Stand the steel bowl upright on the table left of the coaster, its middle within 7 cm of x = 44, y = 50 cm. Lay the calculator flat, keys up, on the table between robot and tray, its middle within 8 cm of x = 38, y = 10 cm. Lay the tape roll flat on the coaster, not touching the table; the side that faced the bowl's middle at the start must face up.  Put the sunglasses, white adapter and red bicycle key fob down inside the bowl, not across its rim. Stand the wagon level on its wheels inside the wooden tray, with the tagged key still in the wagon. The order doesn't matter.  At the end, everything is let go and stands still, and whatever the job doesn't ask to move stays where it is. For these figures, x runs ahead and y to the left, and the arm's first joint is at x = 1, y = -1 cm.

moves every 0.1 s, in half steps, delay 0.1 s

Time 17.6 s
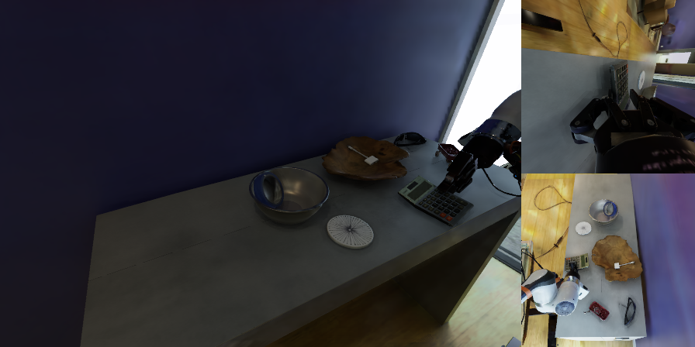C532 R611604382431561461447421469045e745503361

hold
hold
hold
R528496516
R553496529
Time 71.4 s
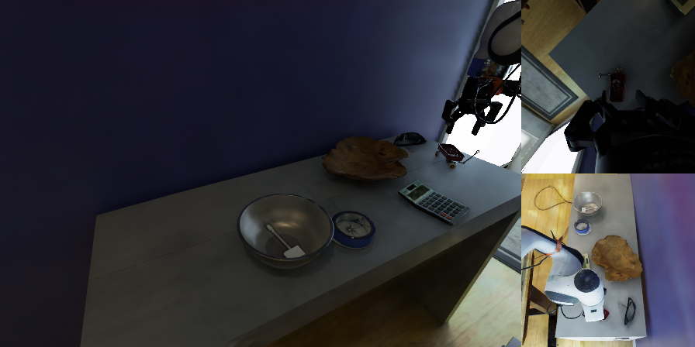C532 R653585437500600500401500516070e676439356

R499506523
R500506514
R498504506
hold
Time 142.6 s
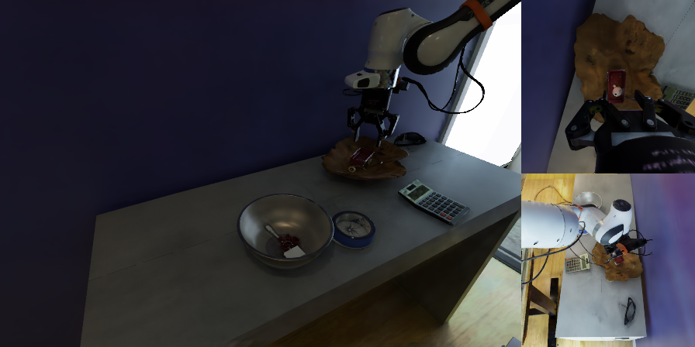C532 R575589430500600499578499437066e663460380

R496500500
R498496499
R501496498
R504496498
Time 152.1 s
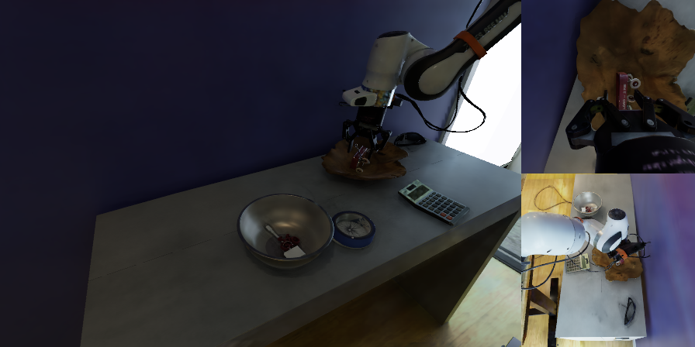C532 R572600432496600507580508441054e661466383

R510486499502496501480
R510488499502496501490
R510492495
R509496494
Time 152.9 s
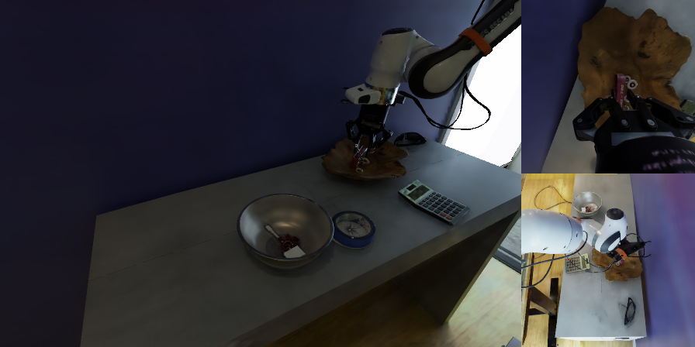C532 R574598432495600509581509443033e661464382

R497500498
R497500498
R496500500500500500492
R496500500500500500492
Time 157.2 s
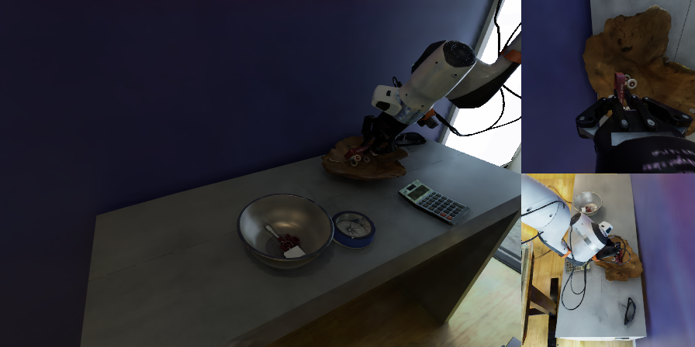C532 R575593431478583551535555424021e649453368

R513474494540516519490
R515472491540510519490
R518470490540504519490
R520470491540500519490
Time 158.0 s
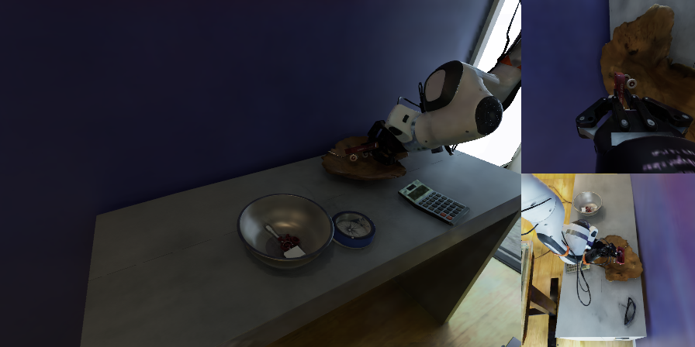C532 R576591433469553579521585452021e646453366

R508500488517494511490
R505508489509496508490
R504508491505498508490
R503508495503498507490
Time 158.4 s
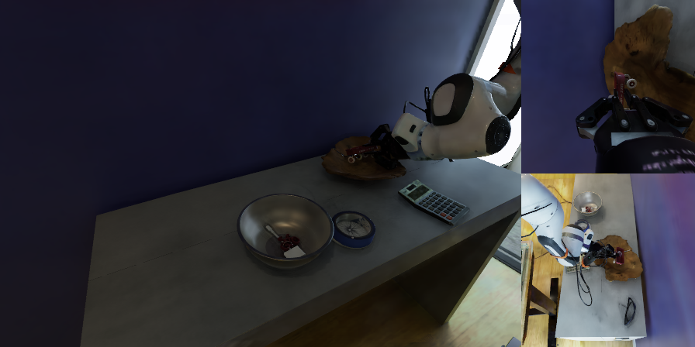C532 R577593432467547582520588457021e645454367

R503508495503498507490
R502506497501498506490e488504497
R502502497501498506490e490500494
R501498498501498506490
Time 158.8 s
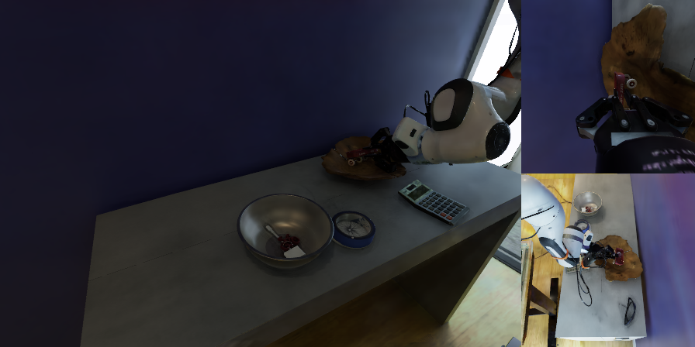C532 R577595431466547581520588457021e644455367

R500494500503498507490
R502494501501500506490
R503494502
R502494501
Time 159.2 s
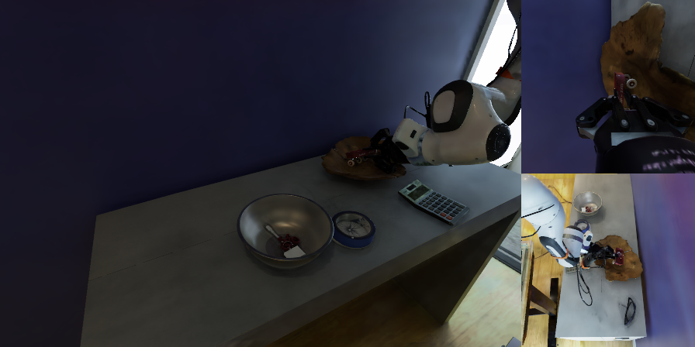C532 R577595431466547581519588457021e643455367

R502494501
R501494498
R502496497
R502496497
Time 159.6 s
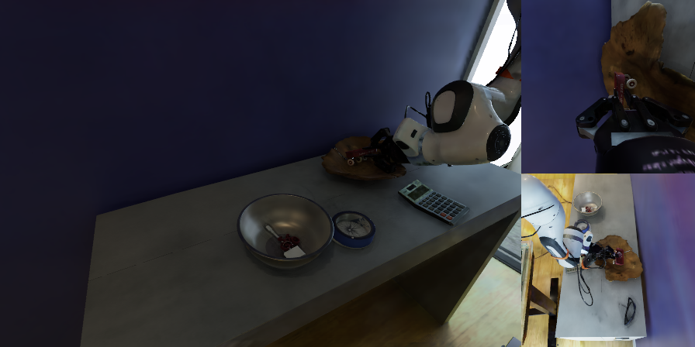C532 R577594432465546582518589458021e643455367

R502496497
R504496498
R504496498
R504496498
R504496498
R503496499
R502496501
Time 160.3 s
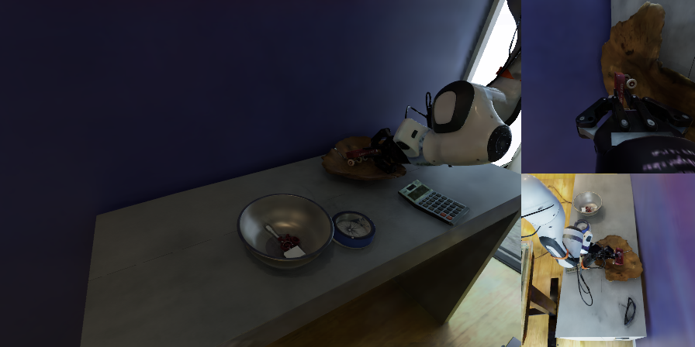C532 R577594431465546582518589458021e643455367

hold
hold
hold
hold
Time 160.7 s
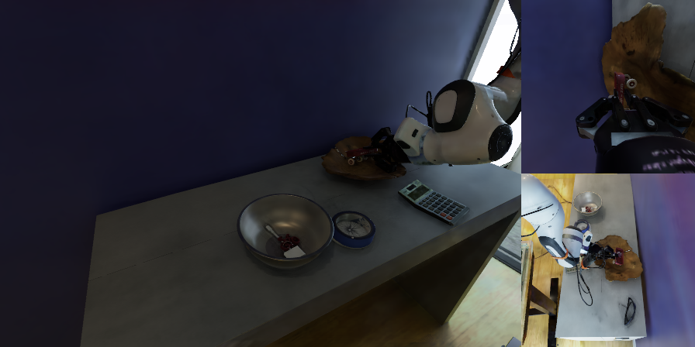C532 R577594431465546582518589458021e643455366

hold
R498504499502500497490
R497508498503500492490
R497510498505500489490
R495514497507500485490
R497514501506500487490
R497516501504502491490
R501520503503502492514
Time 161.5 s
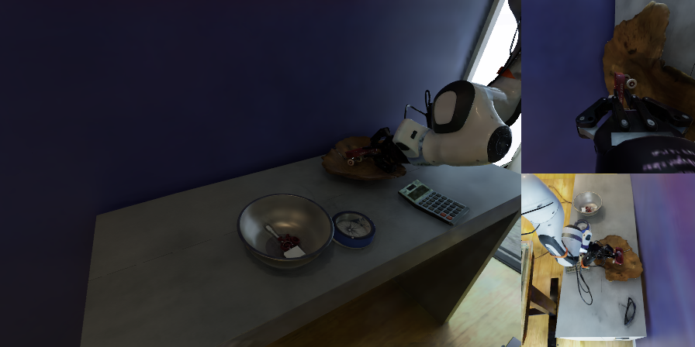C532 R576593430465545582521589460021e642455366

R502524504503502492508
R502524501498502492508
R503522499492502490500
R502520497489502491500
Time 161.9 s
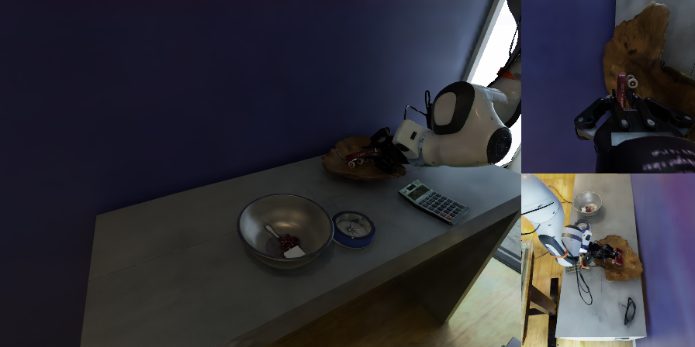C532 R576594431466545583522589461028e642455366

R503520495485502490500
R504518493483502489500
R504518493482502491500e502496497
R504516493482502491500
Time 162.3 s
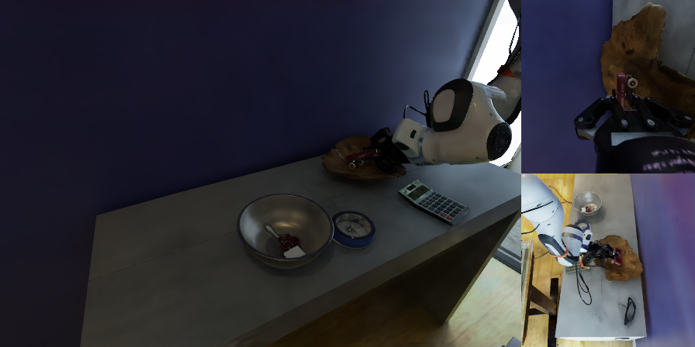C532 R577594430467549581523587456028e642454365

R505516496482502491500
R502514494484502492500
R500512496485500490500
R499512494487500491500
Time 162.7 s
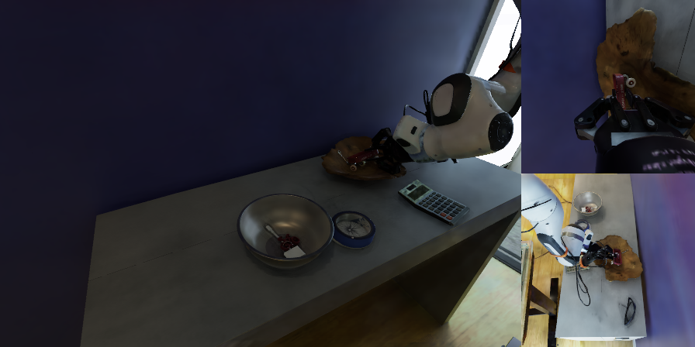C532 R578596428468555577524584451028e643453364

R500512496487500491500
R500512496485500493500
R502514497485500493500
R504514498487500494500
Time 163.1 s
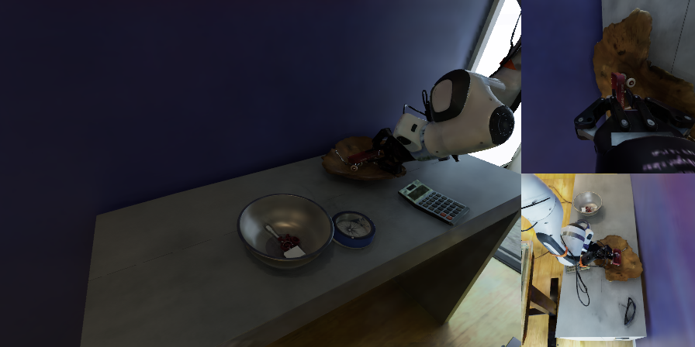C532 R578596427468558575525581447028e644452364

R503514499487502494500
R504516498487502494500
R502516497487500494500
R501514498487500494500
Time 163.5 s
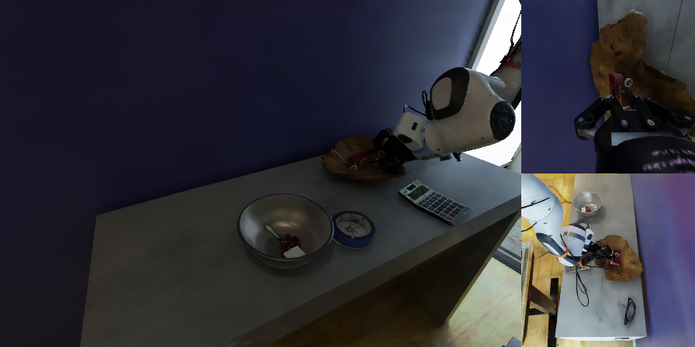C532 R579597426469561573525579444028e644452364

R503514499489500495500
R503514499491500496500
R503516499491500496500
R501516498492500495500
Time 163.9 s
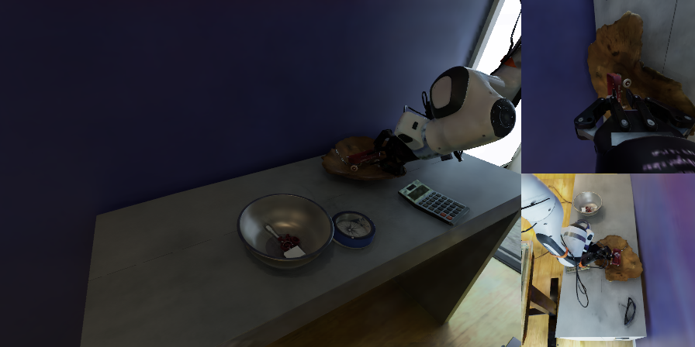C532 R579598426469563571525578442028e644452364

R498514499493500496500
R498512499493500496500
R498512499493500496500
R498512499493500496500
R498512499493500496500
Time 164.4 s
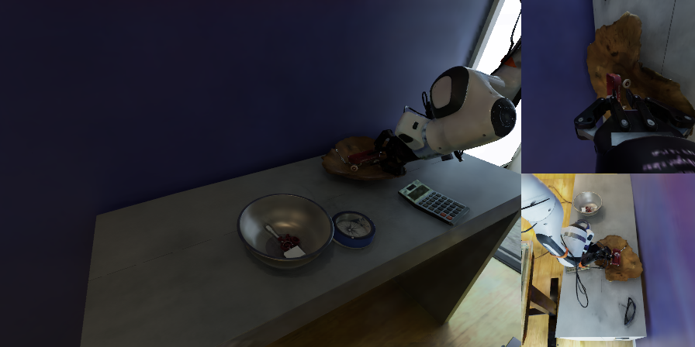C532 R580598425469564571525577442028e645452364

R497512501495500497500
R496510502
R496510502
R494510501
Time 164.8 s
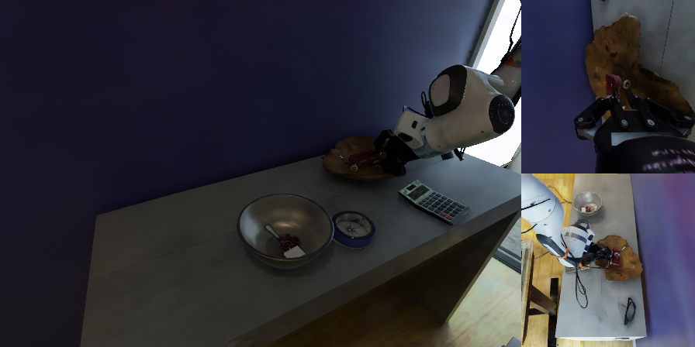C532 R580598426470565570526576440028e645452365

R496508500
R497506498
R499506497
R499504497
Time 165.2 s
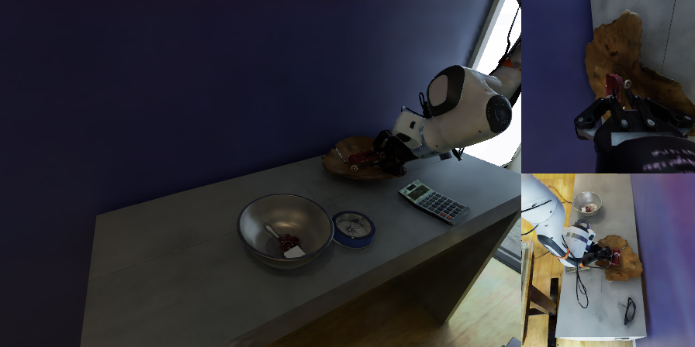C532 R579599426470565570526576440028e645453365

R501504498
R501504498
R501504498
R501504498
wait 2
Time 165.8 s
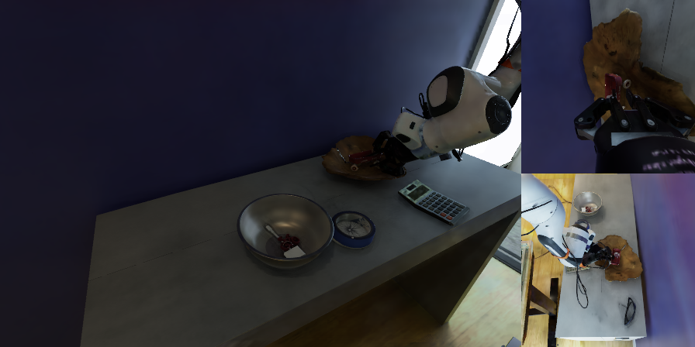C532 R579600425470566569526575440028e645453366

hold
hold
hold
R499496497
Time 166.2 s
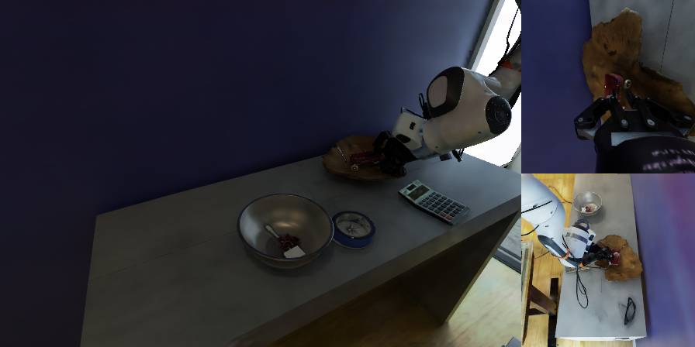C532 R579600425470566569526575440028e645453366

R500492493
R501490491
R501486487
R505480482
R509474479
R513468475
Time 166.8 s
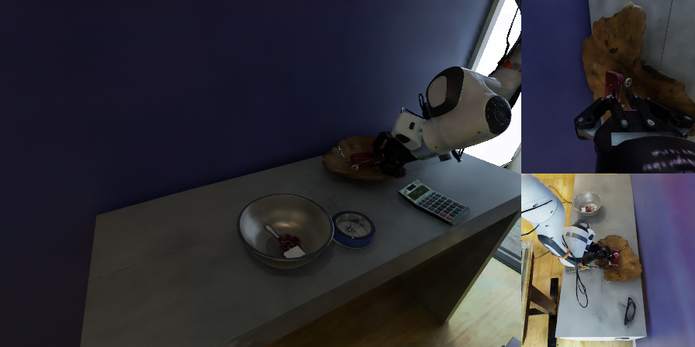C532 R578599425470566569526575439028e645453365

R518464471
R526426455
R533390445
R529394455
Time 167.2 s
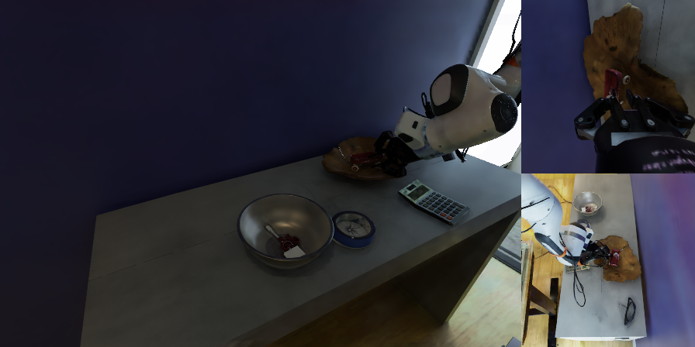C532 R579597421471567568525574438028e646451363

R524408470
R522436484
R519460489
R515474491
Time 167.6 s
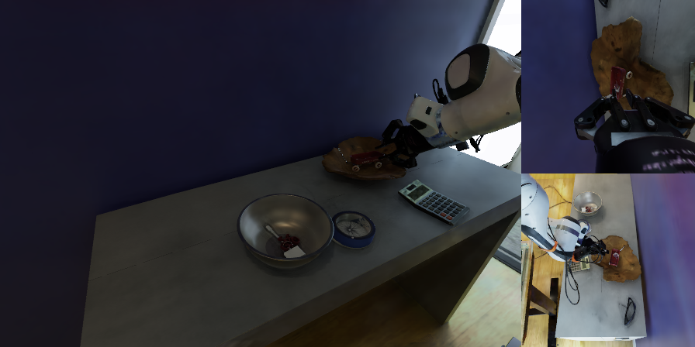C532 R581588417470566569525575439028e649443355

R512478493
R508478495
R506480499
R503486499
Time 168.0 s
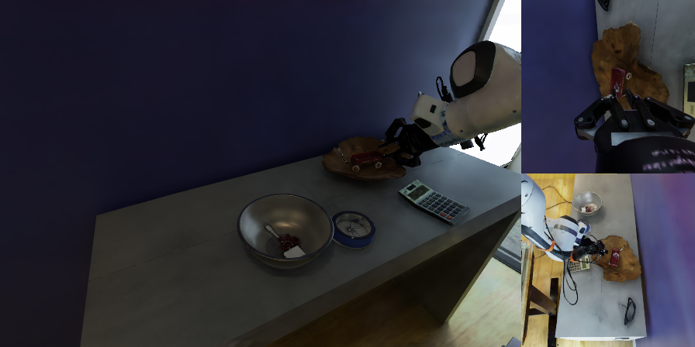C532 R582586416470566569526575440028e650442353

R500492500
R500500500
R500504500
R501506503
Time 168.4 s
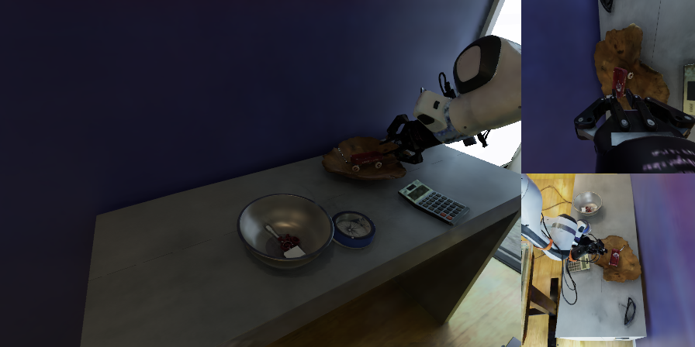C532 R583584416470565570526576440028e651441352

R501506503
R499506502
R497506501
R497506501
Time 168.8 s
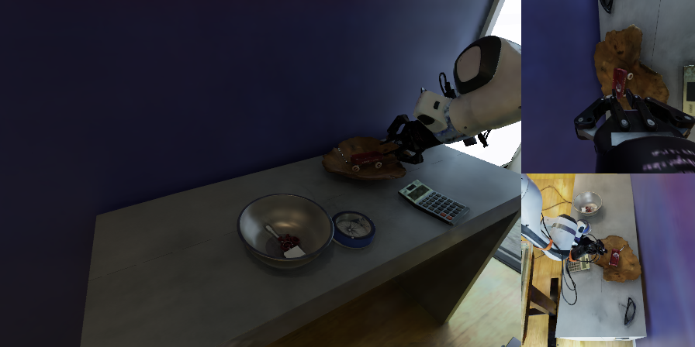C532 R583584416470565570526576440028e651441352

R497506501
R497506501
R497506501
R496504502
R496502502
R495500504
R497500505
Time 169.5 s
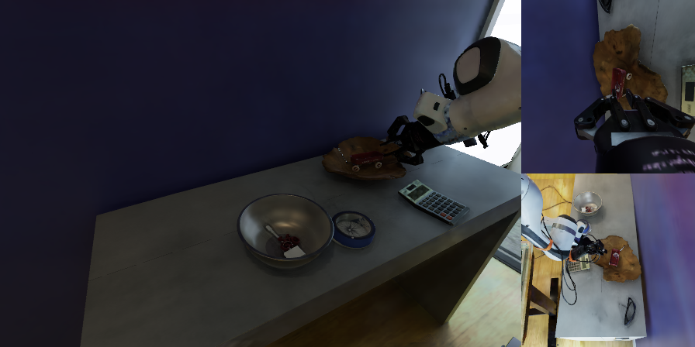C532 R583585416470566569526575440028e651441352

R498500503
hold
hold
hold
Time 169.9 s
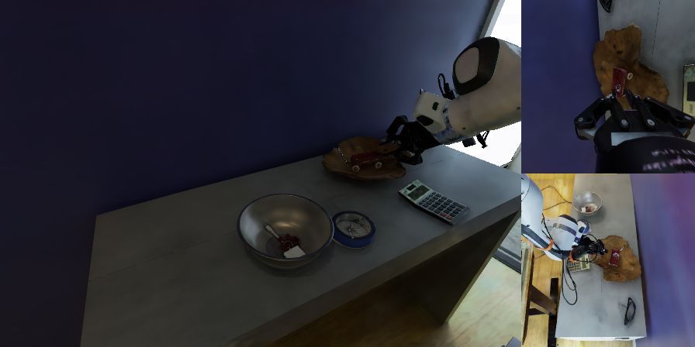C532 R583585416470566569526576440028e651441352

hold
R498494506491502492500
R494490513484504485500
R491484518476506478500
R486478522475504477500
R484478521472504477500
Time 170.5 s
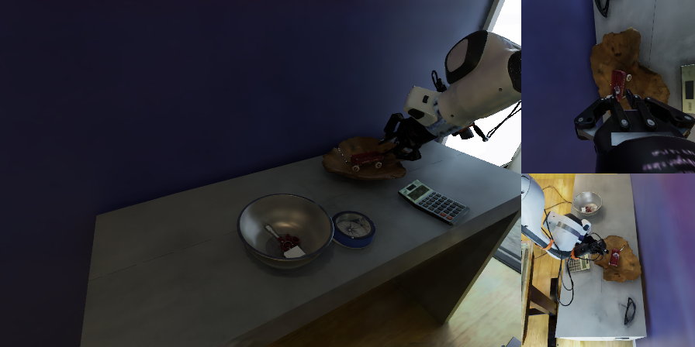C532 R582584419480575563530566431028e651441353

R485480519472502477500
R487484516470502481540
R489488514470502481540
R491494513468502484538
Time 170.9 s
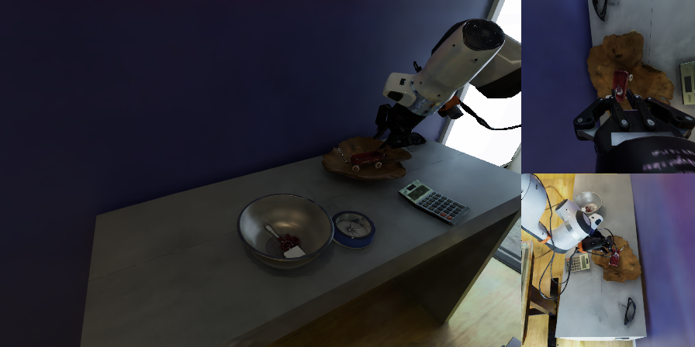C532 R580582422491585551533551420040e651442353

R491498513466500486529
R493502515465500487520
R497506515463502488511
R497510515462502490500
